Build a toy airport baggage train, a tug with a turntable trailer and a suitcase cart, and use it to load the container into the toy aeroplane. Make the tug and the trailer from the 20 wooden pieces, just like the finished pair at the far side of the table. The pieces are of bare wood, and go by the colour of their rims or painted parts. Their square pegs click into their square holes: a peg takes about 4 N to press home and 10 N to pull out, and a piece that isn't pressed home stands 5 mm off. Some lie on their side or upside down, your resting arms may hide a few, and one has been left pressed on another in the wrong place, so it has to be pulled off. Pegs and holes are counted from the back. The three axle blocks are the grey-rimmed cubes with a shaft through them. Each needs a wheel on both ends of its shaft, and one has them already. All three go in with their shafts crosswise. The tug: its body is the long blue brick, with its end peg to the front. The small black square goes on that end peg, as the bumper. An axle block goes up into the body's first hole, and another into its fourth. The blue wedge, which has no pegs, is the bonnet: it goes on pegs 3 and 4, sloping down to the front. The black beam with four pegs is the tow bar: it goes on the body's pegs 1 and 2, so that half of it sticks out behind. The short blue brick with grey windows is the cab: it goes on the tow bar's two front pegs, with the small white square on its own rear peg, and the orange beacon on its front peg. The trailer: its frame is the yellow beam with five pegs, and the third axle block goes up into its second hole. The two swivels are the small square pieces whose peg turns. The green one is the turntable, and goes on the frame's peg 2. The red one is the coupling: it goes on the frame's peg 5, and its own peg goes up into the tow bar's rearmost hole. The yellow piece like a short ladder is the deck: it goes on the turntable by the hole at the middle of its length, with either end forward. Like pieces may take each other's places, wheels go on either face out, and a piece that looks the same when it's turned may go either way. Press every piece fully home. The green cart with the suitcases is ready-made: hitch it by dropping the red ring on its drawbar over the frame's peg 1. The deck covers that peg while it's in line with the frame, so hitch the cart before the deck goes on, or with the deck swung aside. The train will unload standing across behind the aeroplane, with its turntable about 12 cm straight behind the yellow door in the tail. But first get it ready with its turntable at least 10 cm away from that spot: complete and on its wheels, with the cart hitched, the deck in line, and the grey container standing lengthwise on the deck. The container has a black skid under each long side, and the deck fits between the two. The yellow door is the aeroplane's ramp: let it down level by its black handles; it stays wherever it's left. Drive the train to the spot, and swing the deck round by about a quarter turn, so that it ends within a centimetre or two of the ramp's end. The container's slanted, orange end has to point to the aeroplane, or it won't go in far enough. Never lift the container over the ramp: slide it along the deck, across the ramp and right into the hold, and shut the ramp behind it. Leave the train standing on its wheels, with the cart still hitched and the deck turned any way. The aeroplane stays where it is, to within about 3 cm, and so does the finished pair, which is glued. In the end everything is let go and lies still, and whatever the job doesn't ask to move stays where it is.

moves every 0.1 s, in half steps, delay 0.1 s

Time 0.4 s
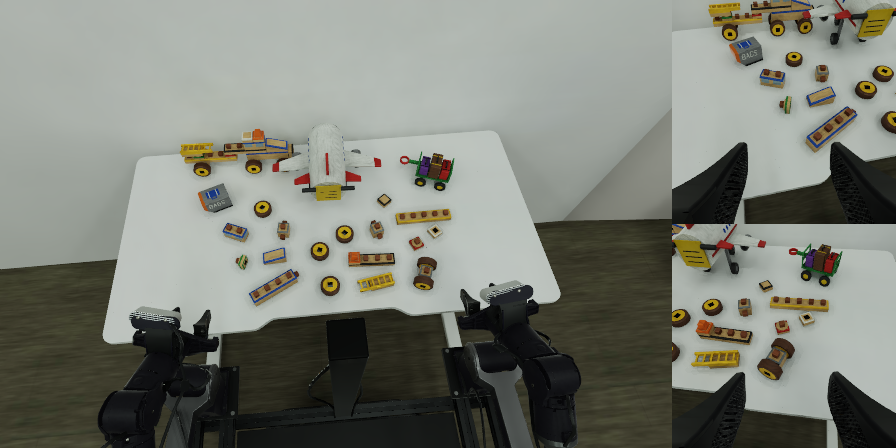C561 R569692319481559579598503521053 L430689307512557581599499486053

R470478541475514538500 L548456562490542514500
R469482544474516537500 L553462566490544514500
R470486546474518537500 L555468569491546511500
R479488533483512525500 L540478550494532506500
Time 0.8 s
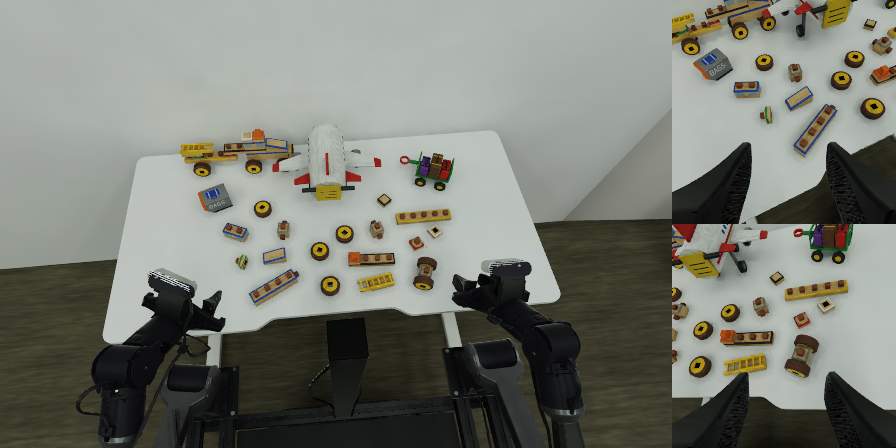C561 R564690325474567570596526511051 L437683317525565572593505464050

R479490533484512523500 L543484551496530505500
R478492539480514525500 L549486556494532506500
R482494534484514520500 L543488551496528505500
R480496535483516521500 L545492554497528507500
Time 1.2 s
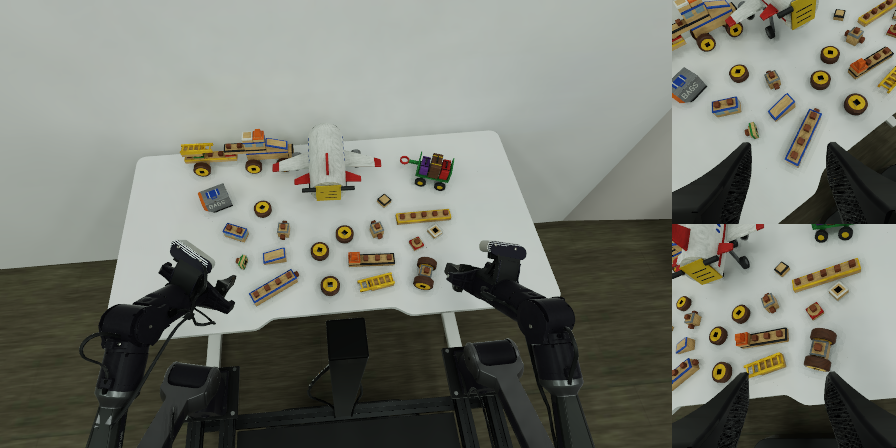C561 R561689330469571563592539501051 L443681325534570563585506447050

R479498538482518519500 L553498558494532506500
R484500537484516515500 L550498553496528505500
R481502537482514517500 L554504556496528505500
R480504539482516517500 L559510557498530504500
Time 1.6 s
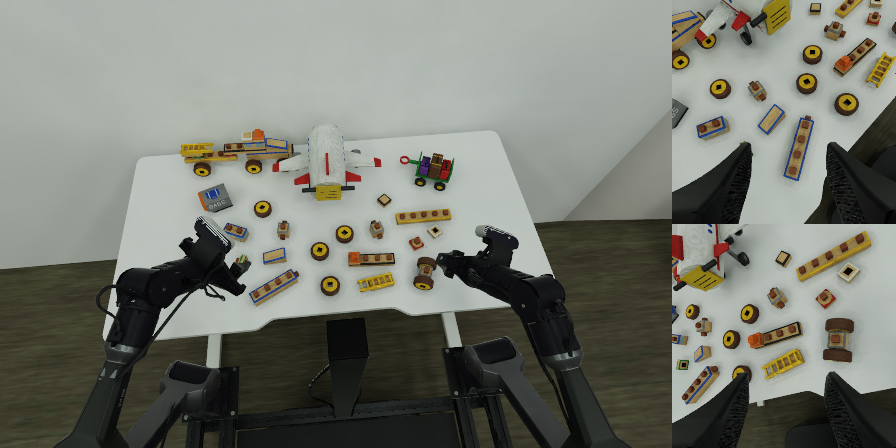C561 R557690335466575557587549488051 L450682334540574554575508434050

R479504538482516517500 L559512557497530502500
R478506536482518517500 L562518555497530502500
R475508535481516518500 L565522555497530502500
R474510537481516518500 L567526554497530502500
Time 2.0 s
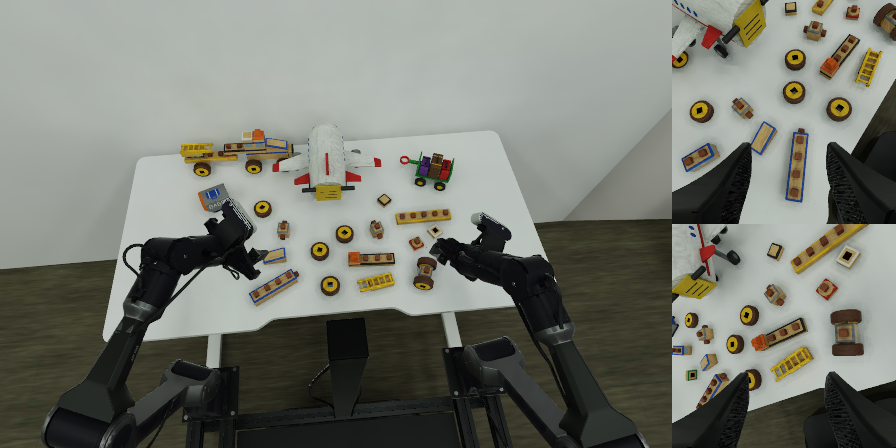C561 R555692340465579551581553474051 L459686343545578543563507422050

R472512538481518518500 L569534553495530503500
R472514538479518516500 L570534547497528502500
R473514535479518516500 L570538547497528502500
R473518535479518516500 L569544543498526501500
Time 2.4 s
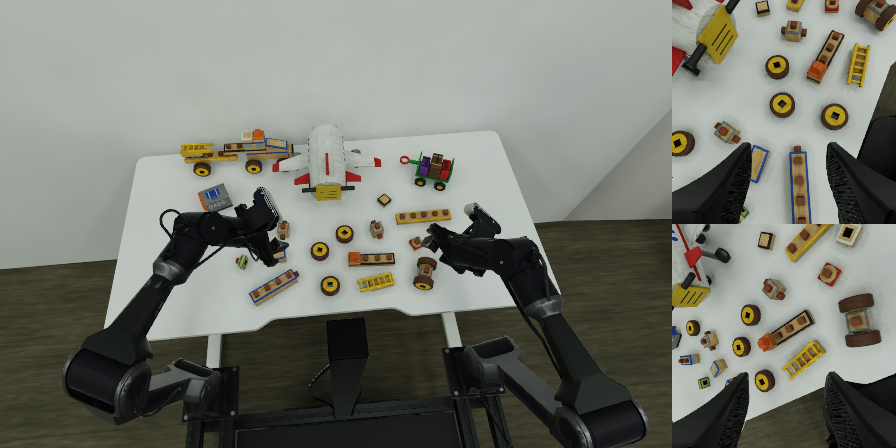C561 R551695345463582544573555459051 L469693351549581532548505413050

R472520533481520515500 L569548539498526501500
R470522534480520513500 L568550534498526501500
R470524534479520512500 L569552531498524501500
R472526533479520512500 L566554528498524501500
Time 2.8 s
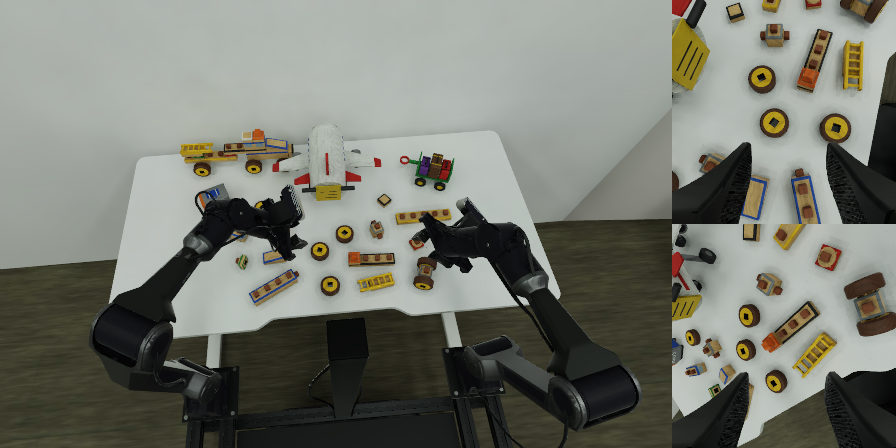C561 R547700350462585537564553444051 L479702357551583522535503406050

R472526533479520512500 L565556526498522501500
R472528530479522512500 L565560522498522501500
R471530529479522512500 L563562519497522499500
R471534529478522510500 L562564514497520499500
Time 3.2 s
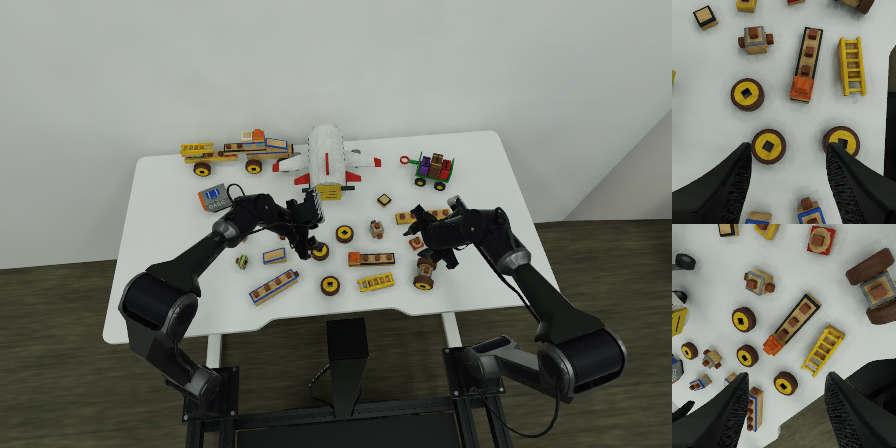C561 R543705354462588529554547431051 L488713361551585513522502403050

R471536529479522509500 L560566511497520499500
R470538527479522509500 L560566508498520501500
R472538526478522507500 L558566507498518501500
R469546525476524507500 L555568504498518501500
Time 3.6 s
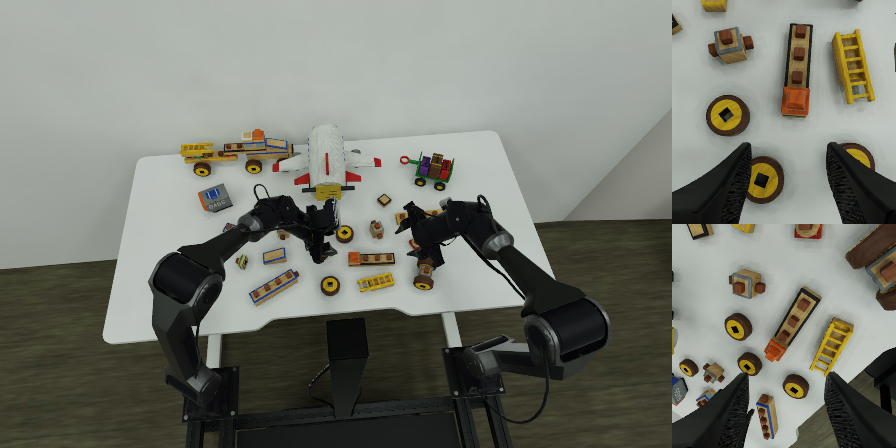C561 R539712358461590522544539419051 L497725362551586505511499401050

R466552525474528508500 L553570501498516501500
R473544520480524506500 L542554498499512498500
R470550520477526505500 L528530498499506498500
R468560521473528503500 L516508502
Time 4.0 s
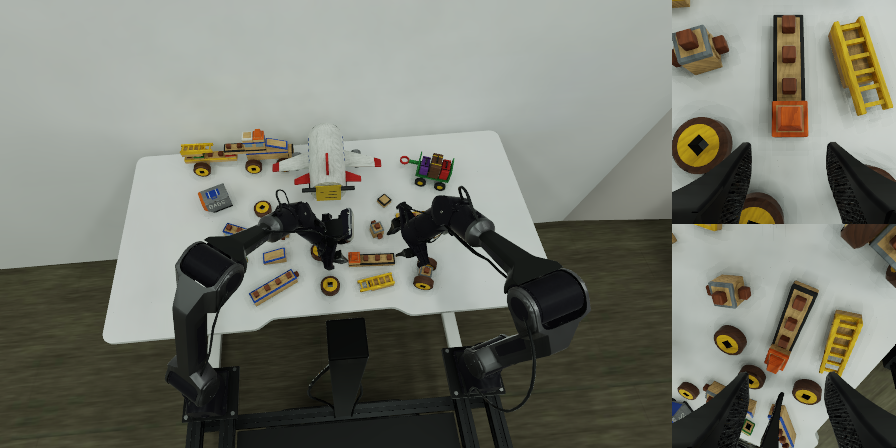C561 R535720361462591515531528409051 L504736362550587499502498400050

R466568518471530503500 L511498502
R470566513474528500500 L509496503
R473556510479524502500 L508498502
R481536508487518502500 L508498502
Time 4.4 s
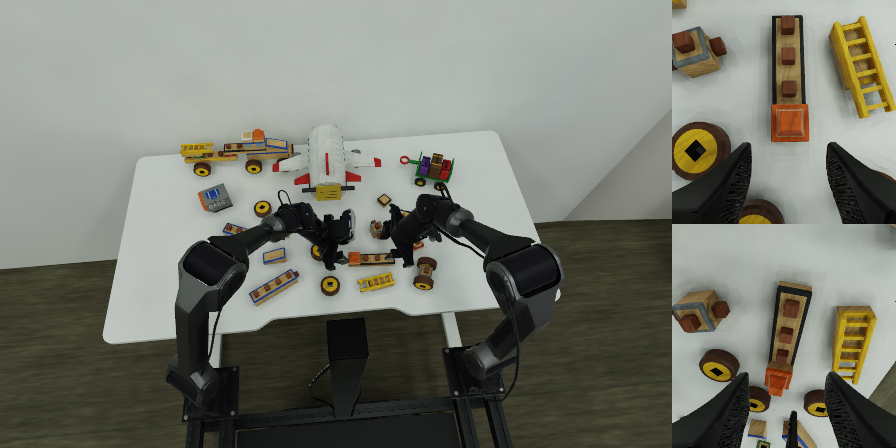C561 R530731363464593506517513402051 L504736362550587499502498400050

R486528507491514501500 L507500500
R487526506493510500500 L504500499
R487526506493510500500
R488522503493508500500
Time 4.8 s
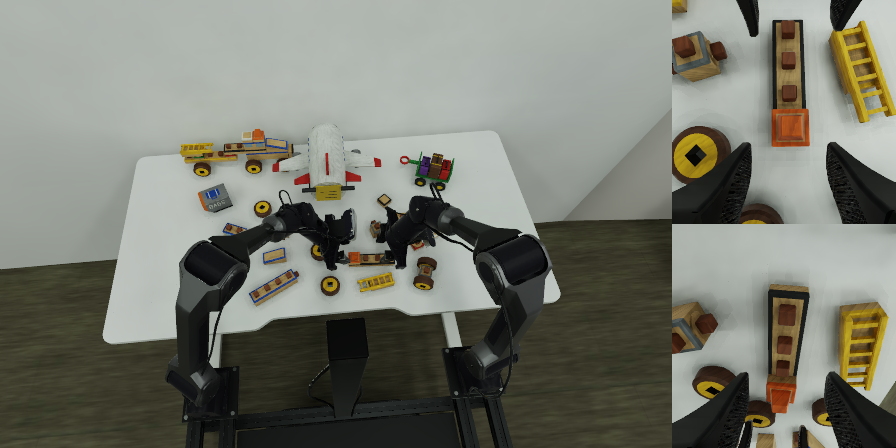C561 R529736364464593503510507401051 L505736362551586499502498400050

R488520503493508500500
R491518504494508502500
R491518504496508501500
R491518504496506501500
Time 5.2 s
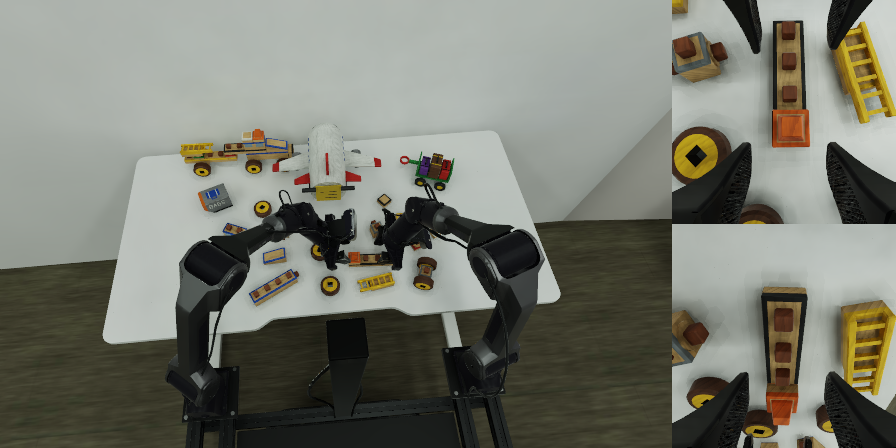C561 R528740364465594501506504400051 L505736362551586499502498400050

R492514503496504501500
R492508503
R495504503
R495502503
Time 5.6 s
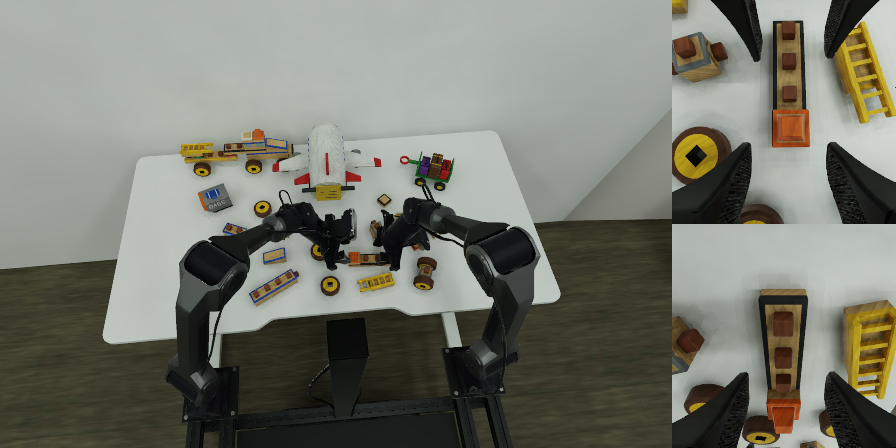C561 R527741364465594500505502400051 L505736362551586499502498400050

R496502501
R496502501
hold
hold
hold
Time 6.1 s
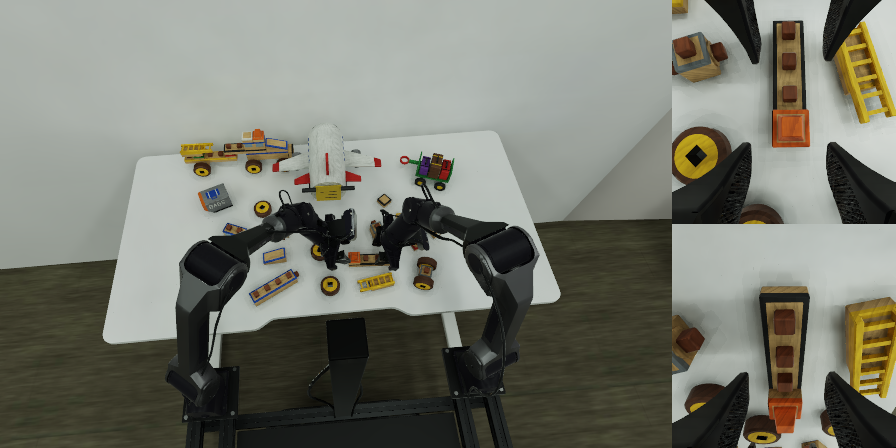C561 R526741364465594500504502400051 L505736362551586499502498400050

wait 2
R496516501 L508512497
R491526501 L514524496
R489532502 L517528496
R494522502 L511522495
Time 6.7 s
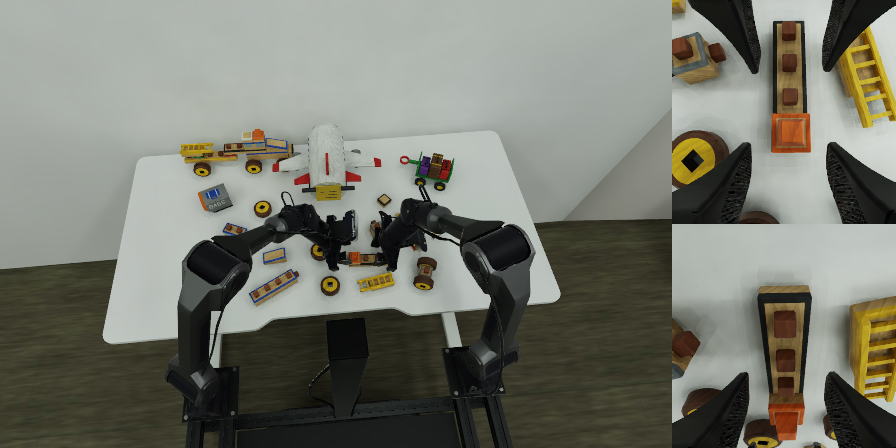C561 R525744364465594500503501400051 L507738362551586499502498400050

R496520501 L509518496
R496518498 L509516499
R496520498 L509516499
R495520496 L509516499
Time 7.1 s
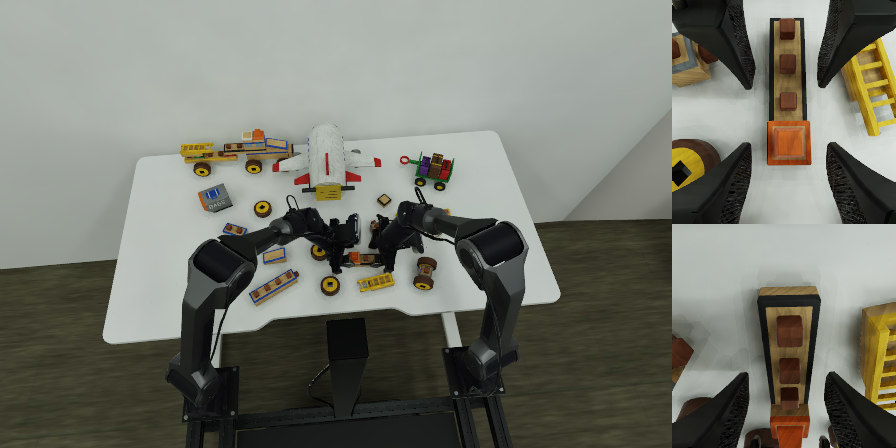C561 R524747365464593500503501400051 L508741362551586499502498400050

R497520495 L510514501
R497520495 L510514501
R501516494 L507510500
R503510493 L504504499
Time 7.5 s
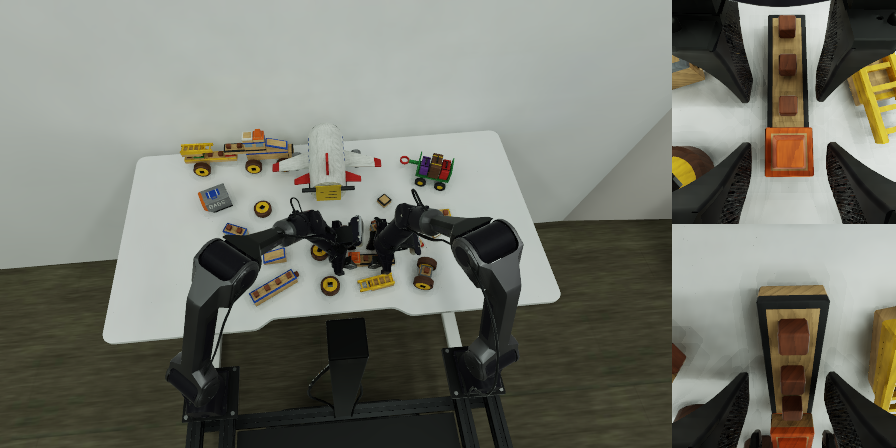C561 R523750365464593501503502400051 L510744362551586499502497400050

R503506493
R504506492
R504506492
R504506492499498498460 L500500500502502499460
R504504495499498498460 L500500500502502499460
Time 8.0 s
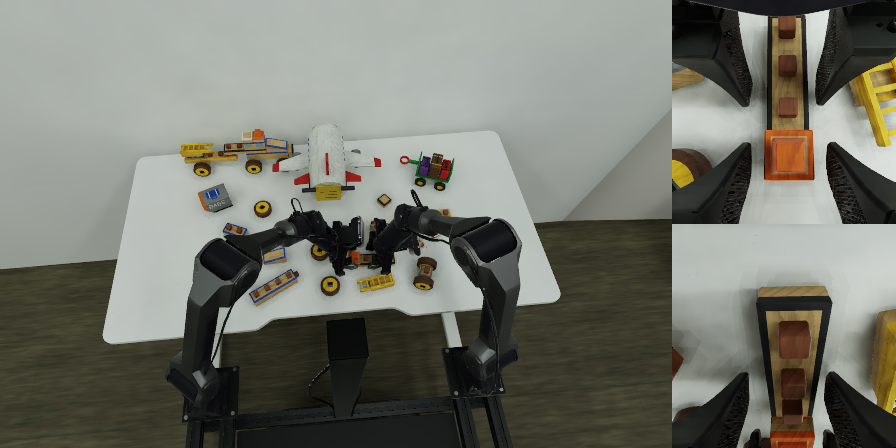C561 R523750365464593501503502400043 L510744362551586499502498400042

R502502496499498498464 L500500500502502499465
R503502498500498500469 L499500498500500500470
R503502498500498500469 L499500498500500500470
R502502499500498500469 L499500498500500500470
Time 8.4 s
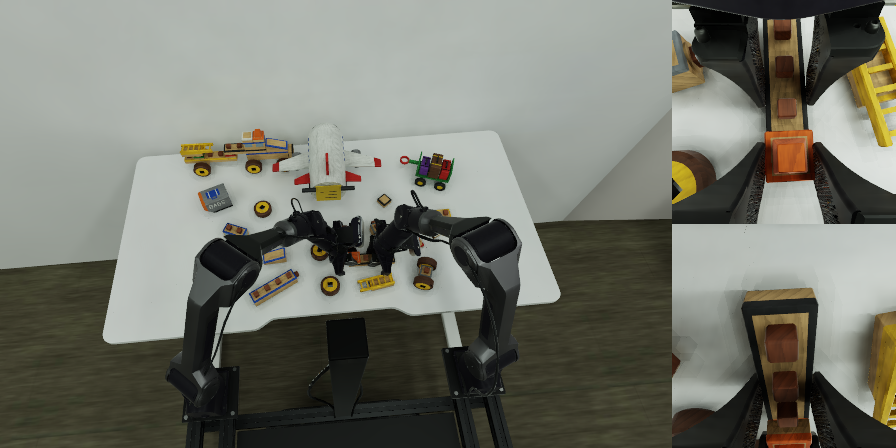C561 R523750365464593500503502400032 L510744362551586499502498400031

hold
hold
hold
hold
R508516487495500496490
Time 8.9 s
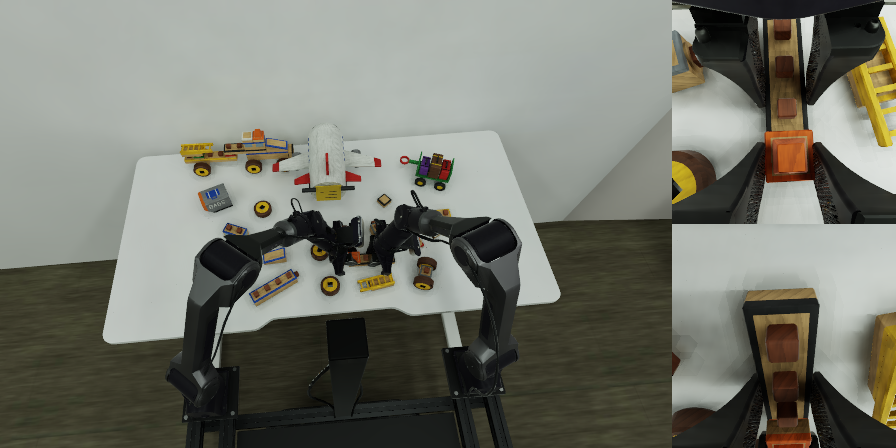C561 R523750365464593500504502400031 L510744362551586499502498400031

R516530477490500492490 L500500500
R521542467486498490490 L503486508503500498490
R526554456481498489490 L506470513506498494490
R530566451480498487490 L510458515509498492490
R534576442476498485490 L514448517511498491490
R534574442476498485490 L514448517511498491490
R533566445477498487490 L516438521511498488490
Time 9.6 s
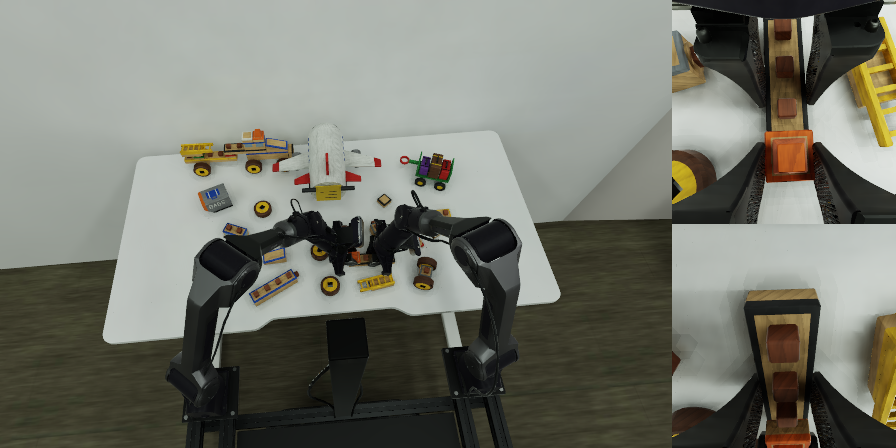C561 R523750365464593500505502400031 L510744362551586500502499400031

R533566445477500487490 L518430524513498487490
R533566445477500487490 L520424527513498487490
R533566445476500485490 L519424526513498487490
R533564445476500485490 L522418526514496486490
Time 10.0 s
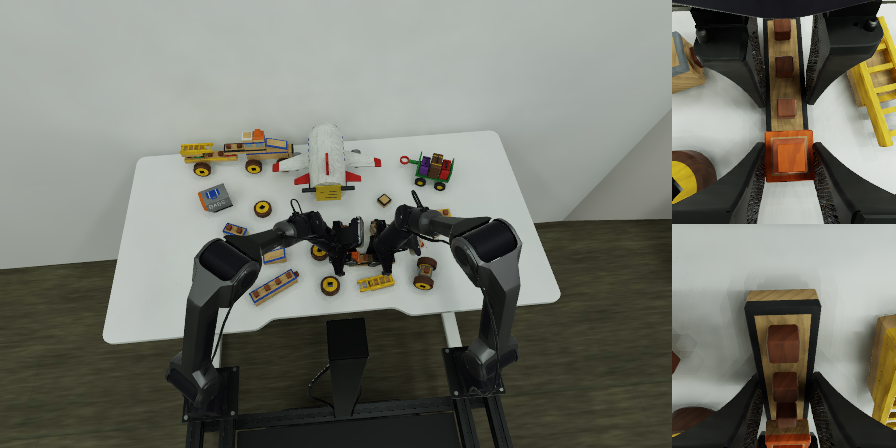C561 R523750365464593500505502400031 L510744362551586500502499400031

R533564445476500485490 L524412529516496485490
R531566446478500485490 L525408531516496485490
R531564446478500485490 L527412533516496485490
R534564446478500485490 L518444524509496489490
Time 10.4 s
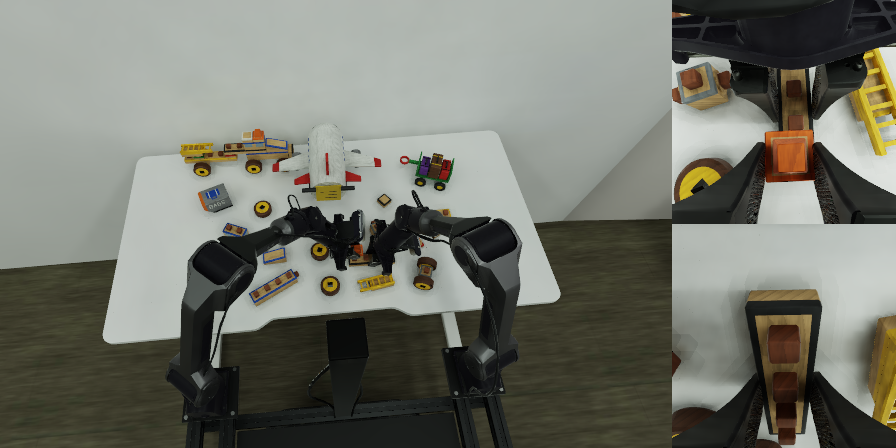C561 R523750365464593500505502400031 L513736365556583505502505400031

R533564445476500485490 L508474512504498495490
R533564445476500485490 L506482508
R533564445476500485490 L503484508
R532564447478500485490 L503484508
R532564447478500485490 L503484508
R532564447478500485490 L503484508
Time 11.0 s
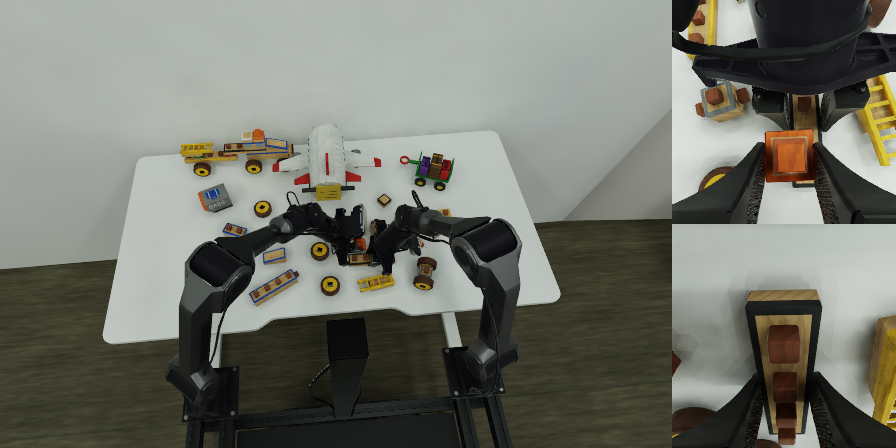C561 R523751365464593500505502400031 L514732366557582507503507400031

R533564445476500485490 L503486508
R533564445476500485490 L502490506
R533564445477500487490 L499496503
R532564447478500485490
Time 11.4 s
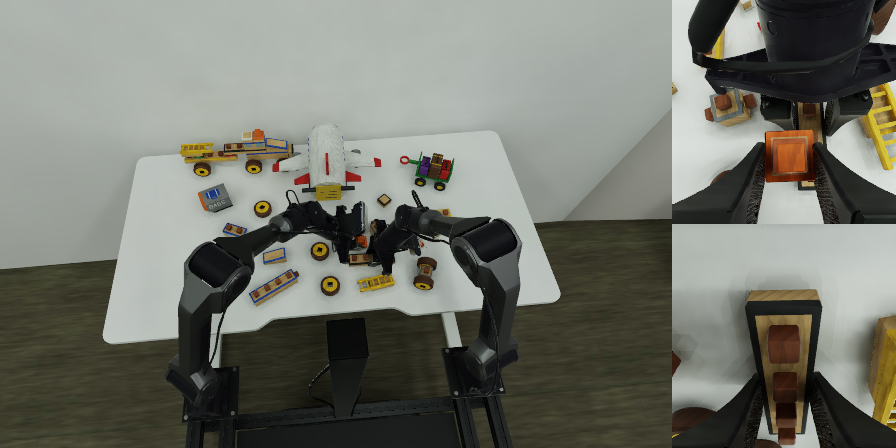C561 R523751365464593500505502400031 L514731367558581509503509400031

R532564447478500485490
R533564445476500485490
R526550456481502489490 L487476499494492499490
R518534469486502493490 L480452499489484498490
R511522481491502494490 L467452498482474502490
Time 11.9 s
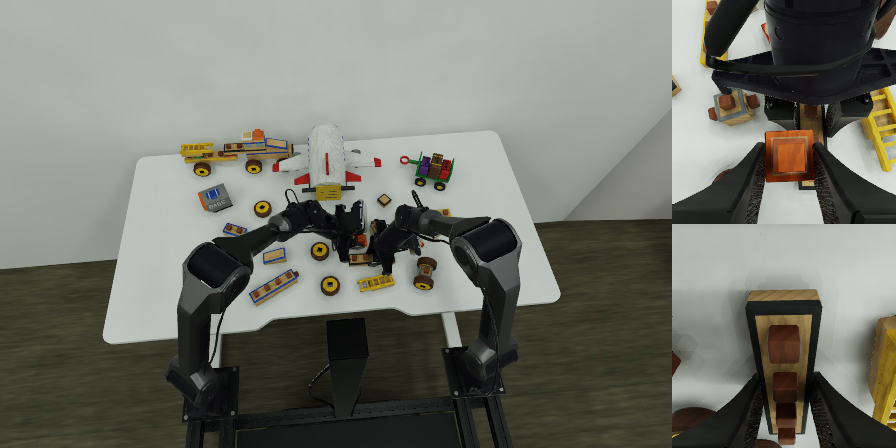C561 R523751365464593500505503400031 L514728367559580509506507400031

R507514488493504497490 L458464499477468505490
R501506497496504498490 L454482499475462509490
R496492508501506502490 L452492500473460510490
R498498504 L453498502474460512490
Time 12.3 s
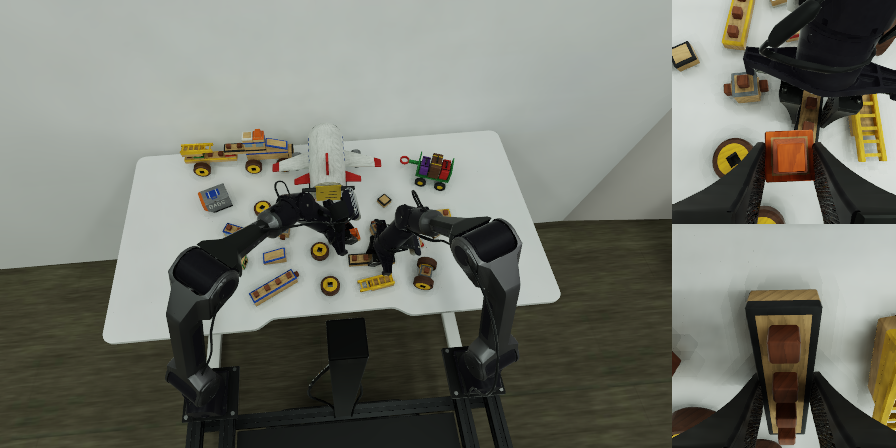C561 R523751365464593500505503400031 L508722367555583510525495403031

L453502505476460514490
R501500502499504498514 L453504505477458513490
R501500502499504498514 L451506506480456513490
R510478501499504498511 L451506506482456512490
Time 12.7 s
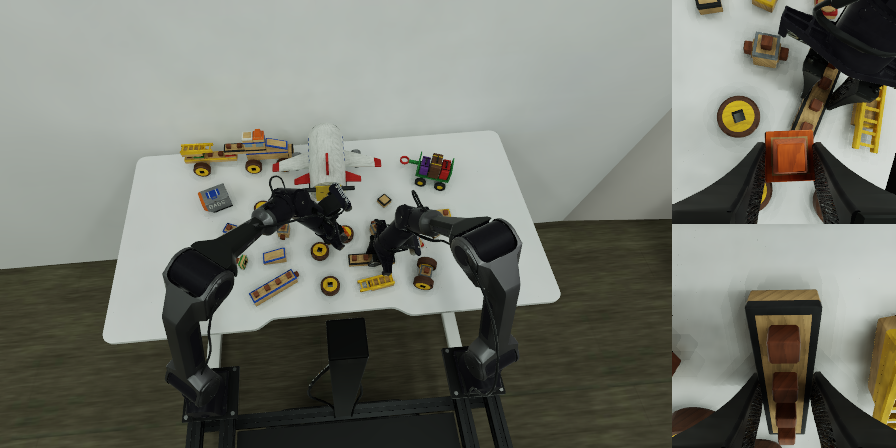C561 R523751365464593500505502400037 L501721368547587511548485414031

R517452503 L449508507483456514490
R514456503 L449510507483456514490
R511468505 L448510508483456514490
R506482508 L448508508486454514490
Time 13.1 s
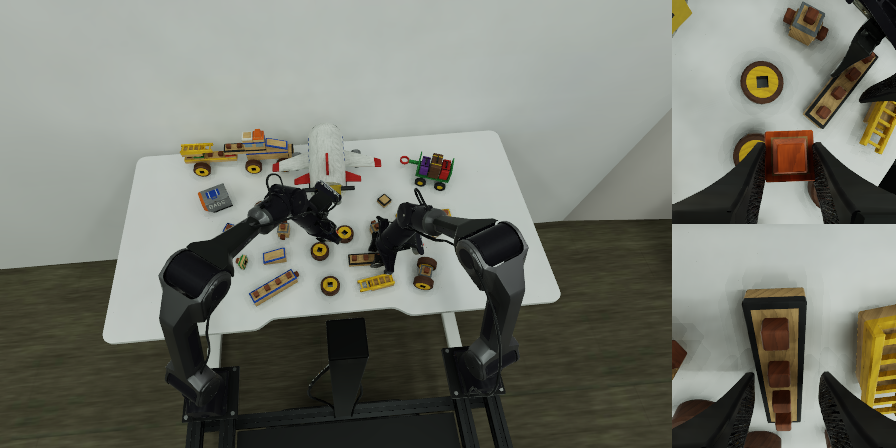C561 R524747364465594500504501400043 L494722369538592513569480431031

R503484508 L449506510487454513490
R501484509 L447506511490454514490
R501484509 L448508513492454513490
R501488509 L448506513494454513490
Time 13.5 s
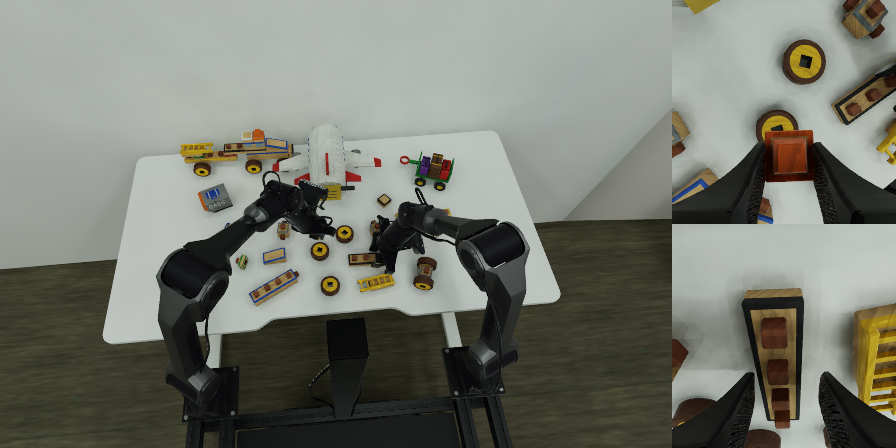C561 R525746364465594500504501400043 L486723371528595514587481454031

R500492507 L447506511494454513490
R501496504 L447506511494452513490
L447508511494452513490
L446508512497452514490
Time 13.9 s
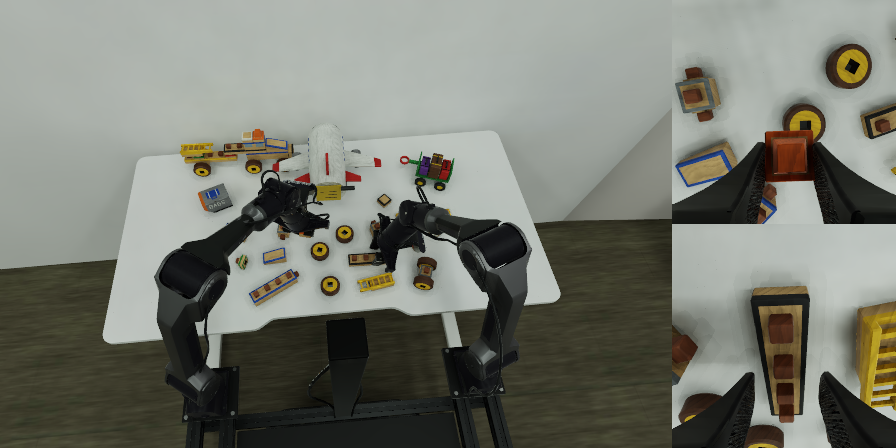C561 R525745365465594500503502400043 L479723372518597517597486480031

L444508513499452513490
L446508512500452514490
L444508510500454514490
L444508510502454513490
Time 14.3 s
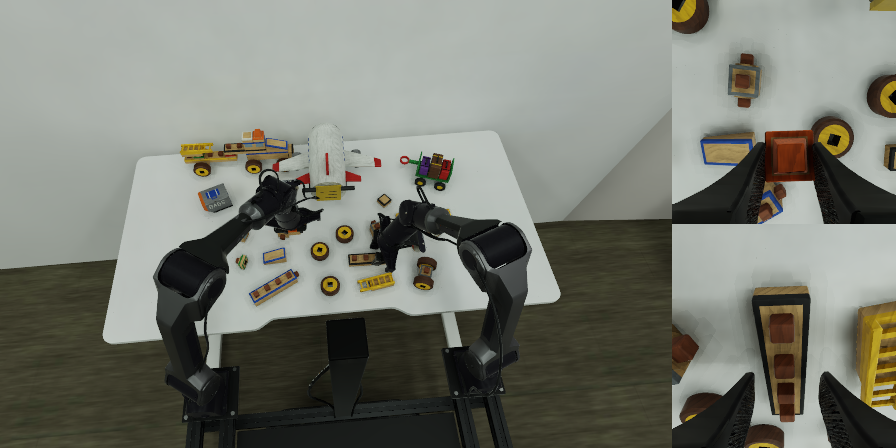C561 R525745365465594500503502400043 L471724375507598520599492508031

L446510512502452513490
L446510512504452514490
L444512510504452514490
L444514510505452516490
